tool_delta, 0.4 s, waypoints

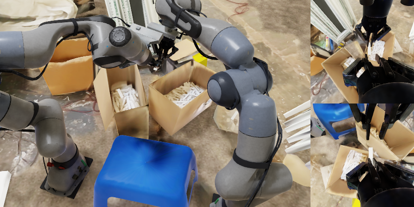R 24 813 925, -22 92 -32, -87 -4 50, 14. L -16 770 859, 29 80 53, 88 1 -48, 36. Camera 1184, 0 77 64, 100 0 0

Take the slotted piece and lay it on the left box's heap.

R505491492504498504486 L502511500498497502499
